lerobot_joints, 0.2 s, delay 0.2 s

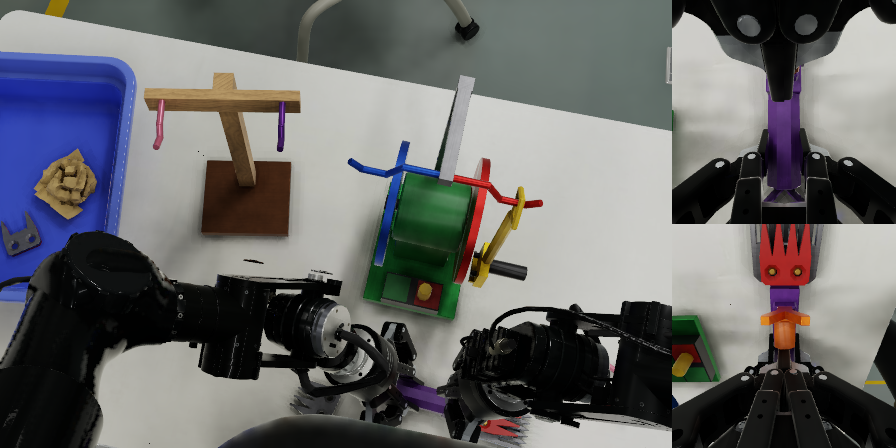R joints 72 -14 -27 85 -114 29 6, 254 -59 88, 0 26 -96, -100 0 0, 0. L joints -53 -1 12 -63 -38 19 20, 254 -21 19, 0 -51 -86, -100 1 -1, 29. Camera 78 32 1034, 35 9 -93, 25 -97 0
{"right_j1.pos": 72.5, "right_j2.pos": -13.9, "right_j3.pos": -27.1, "right_j4.pos": 85.1, "right_j5.pos": -113.9, "right_j6.pos": 29.1, "right_j7.pos": 6.4, "right_grip.pos": 0, "left_j1.pos": -53.4, "left_j2.pos": -0.8, "left_j3.pos": 11.6, "left_j4.pos": -62.9, "left_j5.pos": -38.4, "left_j6.pos": 19.1, "left_j7.pos": 20.1, "left_grip.pos": 33}

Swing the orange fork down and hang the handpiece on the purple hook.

{"right_j1.pos": 72.6, "right_j2.pos": -17.7, "right_j3.pos": -28.6, "right_j4.pos": 87.4, "right_j5.pos": -115.2, "right_j6.pos": 27.7, "right_j7.pos": 6.7, "right_grip.pos": 0, "left_j1.pos": -53.4, "left_j2.pos": -0.8, "left_j3.pos": 11.6, "left_j4.pos": -62.9, "left_j5.pos": -38.4, "left_j6.pos": 19.1, "left_j7.pos": 20.1, "left_grip.pos": 0}
